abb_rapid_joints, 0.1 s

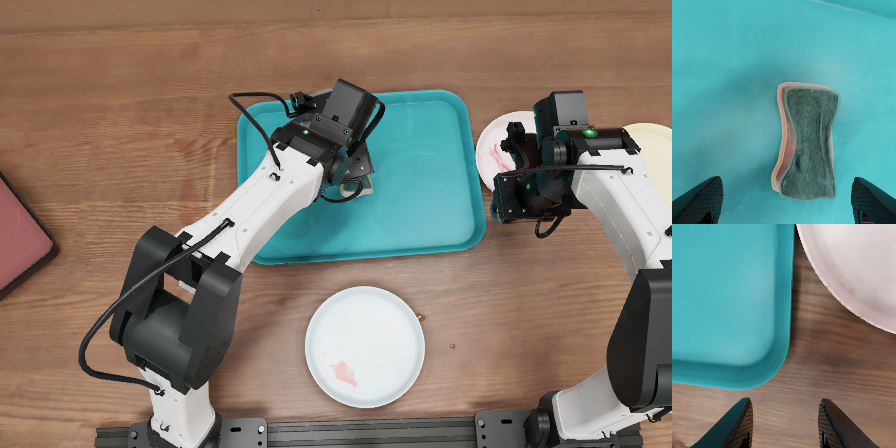R joints 0 100 68 -54 -11 -2, 326 -218 94, 8 19 -98, 7 -98 -18, 32. L joints -31 112 83 -36 -10 -42, 414 38 106, 43 -7 -90, 19 -97 17, 61. Camera 25 33 923, 33 1 -94, -3 -100 -2
T_ROB_R: MoveAbsJ [0.2,99.6,68.0,-54.2,-11.0,-2.4], vmax, fine, tool0;
T_ROB_R: g_MoveTo 31.8;
T_ROB_L: MoveAbsJ [-31.1,112.3,83.0,-36.3,-9.5,-41.8], vmax, fine, tool0;
T_ROB_L: g_MoveTo 60.8;

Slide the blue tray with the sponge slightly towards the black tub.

T_ROB_R: MoveAbsJ [-2.7,94.3,67.6,-56.8,-11.4,-6.4], vmax, fine, tool0;
T_ROB_R: g_MoveTo 31.9;
T_ROB_L: MoveAbsJ [-28.8,105.9,77.6,-37.5,-8.5,-39.2], vmax, fine, tool0;
T_ROB_L: g_MoveTo 61.6;
